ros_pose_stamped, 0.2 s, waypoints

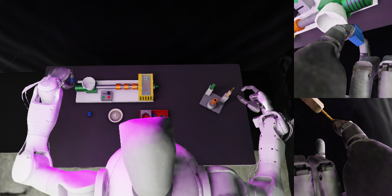R 433 -470 178, 52 72 -45, -82 58 -2, 29, tips -50 -74 200, -47 -111 199, -28 -77 98, -6 -78 91, 12 -85 82. L 538 391 161, 13 -10 -99, 96 26 10, 18, tips -44 84 194, -45 111 194, -26 79 99, -6 81 93, 13 86 83. Camera 22 17 1262, 35 -1 -94, -3 -100 0
right_pose: {position: {x: 0.4327, y: -0.4697, z: 0.1780}, orientation: {x: -0.397, y: 0.754, z: 0.234, w: 0.468}}
right_gripper: {position: 0.0288}
right_thumb: {thumb_x: -0.0496, thumb_y: -0.0745, thumb_z: 0.2001}
right_index: {index_x: -0.0467, index_y: -0.1111, index_z: 0.1988}
right_middle: {middle_x: -0.0280, middle_y: -0.0772, middle_z: 0.0979}
right_ring: {ring_x: -0.0064, ring_y: -0.0776, ring_z: 0.0915}
right_little: {little_x: 0.0124, little_y: -0.0845, little_z: 0.0818}
left_pose: {position: {x: 0.5378, y: 0.3905, z: 0.1610}, orientation: {x: 0.609, y: 0.789, z: -0.001, w: 0.084}}
left_gripper: {position: 0.0180}
left_thumb: {thumb_x: -0.0443, thumb_y: 0.0836, thumb_z: 0.1936}
left_index: {index_x: -0.0449, index_y: 0.1109, index_z: 0.1944}
left_middle: {middle_x: -0.0263, middle_y: 0.0792, middle_z: 0.0988}
left_ring: {ring_x: -0.0061, ring_y: 0.0815, ring_z: 0.0932}
left_little: {little_x: 0.0129, little_y: 0.0865, little_z: 0.0830}

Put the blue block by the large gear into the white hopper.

right_gripper: {position: 0.0303}
right_thumb: {thumb_x: -0.0496, thumb_y: -0.0748, thumb_z: 0.2000}
right_index: {index_x: -0.0464, index_y: -0.1103, index_z: 0.1986}
right_little: {little_x: 0.0124, little_y: -0.0846, little_z: 0.0817}
left_pose: {position: {x: 0.5417, y: 0.3711, z: 0.1514}, orientation: {x: 0.599, y: 0.798, z: 0.002, w: 0.065}}
left_gripper: {position: 0.0016}
left_thumb: {thumb_x: -0.0444, thumb_y: 0.0832, thumb_z: 0.1938}
left_index: {index_x: -0.0448, index_y: 0.1105, index_z: 0.1942}
left_middle: {middle_x: -0.0262, middle_y: 0.0791, middle_z: 0.0990}
left_ring: {ring_x: -0.0060, ring_y: 0.0814, ring_z: 0.0933}
left_little: {little_x: 0.0128, little_y: 0.0866, little_z: 0.0830}
